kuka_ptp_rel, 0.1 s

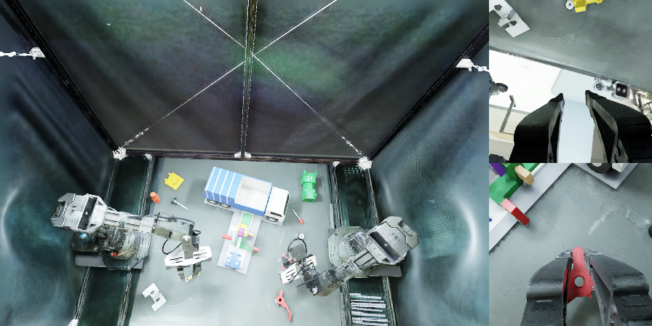R joints 38 2 49 123 -60 -36, -32 -180 67, 60 40 -69, 46 -88 -11, 11. L joints -4 -6 26 -29 73 -104, -134 172 176, -47 5 -88, 26 -95 -19, 23. Camera -218 11 1257, 44 -2 -90, 3 -100 3

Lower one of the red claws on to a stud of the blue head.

R: PTP_REL {A1 -0.15, A2 -0.91, A3 0.28, A4 -2.00, A5 0.51, A6 3.68}
R: GRIP(0.0)
L: PTP_REL {A1 0.28, A2 -2.34, A3 2.43, A4 -1.44, A5 -3.93, A6 0.52}
L: GRIP(22.5)
